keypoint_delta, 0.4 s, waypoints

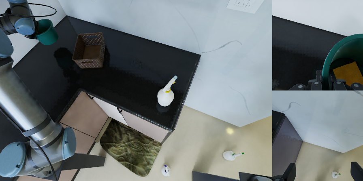R 591 334 233, 8 88 46, 99 -1 -15, 88. L -706 607 732, -43 88 19, 19 -12 97, 14. Camera 771, -7 89 45, 100 7 0

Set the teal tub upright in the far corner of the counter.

L515542657521499520513496552
